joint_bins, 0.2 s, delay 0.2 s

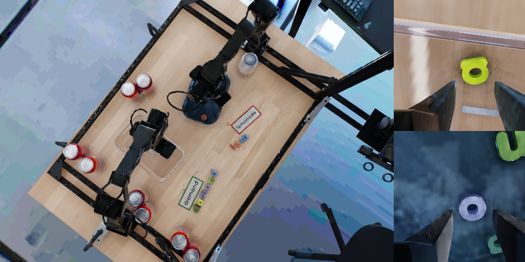R joints -7 100 59 -50 0 2, 39 -178 34, 0 0 -100, 98 -18 0, 32. L joints 16 112 73 -52 0 13, 94 132 34, 0 2 -100, -100 -5 0, 31. Camera -89 99 1218, 6 -9 -99, -81 -59 1

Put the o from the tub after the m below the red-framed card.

127 129 122 135 128 127 100 128 128 128 128 128 128 98
